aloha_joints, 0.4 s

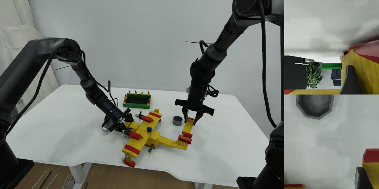R joints 16 120 -56 0 31 39, 311 -207 96, 0 0 -100, -38 -93 -1, 29. L joints -14 147 -74 -72 58 -23, 292 38 34, -28 -77 -58, 94 -35 0, 44. Camera -175 -57 511, 85 9 -52, 11 -99 0
[-0.242, 2.567, -1.294, -1.251, 1.016, -0.404, 0.44, 0.276, 2.086, -0.983, -0.002, 0.545, 0.681, 0.29]

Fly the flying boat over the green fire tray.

[-0.242, 2.567, -1.294, -1.251, 1.016, -0.404, 0.00, 0.289, 2.059, -0.947, -0.019, 0.536, 0.693, 0.00]
